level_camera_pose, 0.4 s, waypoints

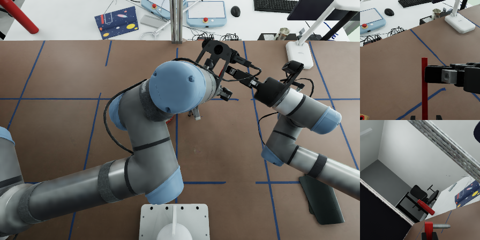R 159 403 327, -81 1 59, 39 76 52, 10. L 115 428 281, 40 76 51, 82 -5 -57, 30. Camera 696, 1 94 35, 100 -1 0
R540601332419501559539576552010 L529607320540576551582495443030

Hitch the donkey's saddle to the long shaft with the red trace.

R540601332419501559539576552000 L530609323540576551582495443029
